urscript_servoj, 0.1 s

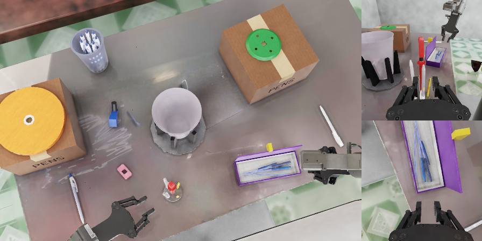R joints 5 78 -74 -102 17 8 3, 173 -316 63, 26 29 -92, 93 -33 16, 23. L joints 8 32 37 -53 -38 -58 -65, 205 103 128, 24 -97 -3, -97 -24 -2, 25. Camera 117 51 1045, 27 -9 -96, -32 -95 0
servoj([0.0857, 1.3544, -1.2892, -1.7737, 0.2900, 0.1416, 0.0494]) # right
rq_move(175) # right
servoj([0.1359, 0.5647, 0.6482, -0.9192, -0.6582, -1.0160, -1.1384]) # left
rq_move(168) # left

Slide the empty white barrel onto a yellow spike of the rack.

servoj([0.1047, 1.3419, -1.2579, -1.7448, 0.4160, 0.1943, 0.0835]) # right
rq_move(172) # right
servoj([0.0799, 0.6400, 0.6588, -1.0261, -0.5875, -0.9267, -1.1579]) # left
rq_move(164) # left
